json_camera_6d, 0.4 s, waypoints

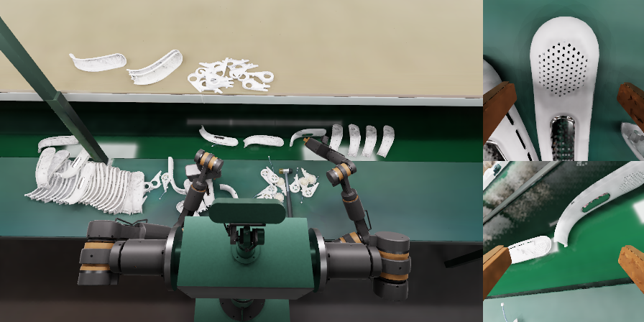R 319 -78 1284, -28 -36 89, 84 37 41, 72. L -159 81 1289, -3 35 94, 98 -15 9, 67. Camera 1187, 1 -51 -86
{"right": {"position": [0.319, -0.078, 1.284], "rotation": [0.476, -0.856, -0.201, 0.835, 0.368, 0.408], "gripper": 0.072}, "left": {"position": [-0.159, 0.081, 1.289], "rotation": [-0.170, -0.924, 0.342, 0.985, -0.149, 0.087], "gripper": 0.067}}

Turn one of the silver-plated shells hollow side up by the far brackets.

{"right": {"position": [0.323, -0.080, 1.284], "rotation": [0.481, -0.854, -0.198, 0.832, 0.373, 0.410], "gripper": 0.072}, "left": {"position": [-0.161, 0.090, 1.304], "rotation": [-0.180, -0.923, 0.341, 0.983, -0.157, 0.092], "gripper": 0.062}}
